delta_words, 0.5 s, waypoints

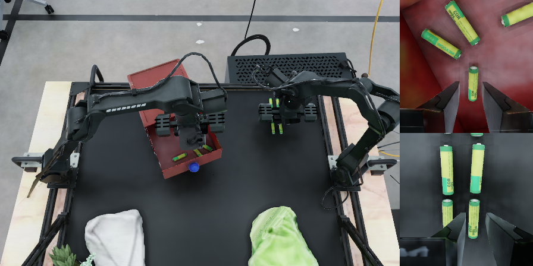R 284 1006 506, 0 100 0, 100 0 0, 19. L -24 849 398, 11 99 8, -99 11 -2, 21. Camera 1037, -1 91 42, 100 1 0

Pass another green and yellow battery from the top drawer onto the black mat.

R left 29 up 44 near 15 tipleft 13 open 1 L down 25 tipleft 4 open 1
